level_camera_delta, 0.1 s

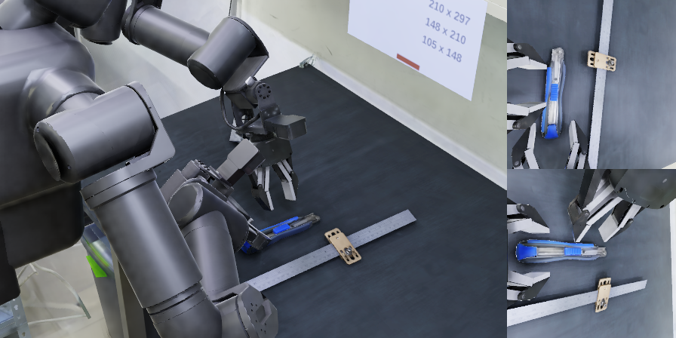R 1 985 1083, 55 77 32, 52 -1 -85, 56. L 47 960 1150, 25 88 -40, -82 -3 -58, 47. Camera 1020, 0 61 79, 100 0 0

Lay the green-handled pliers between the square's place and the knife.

R495478503497496501501 L500491536503488505506
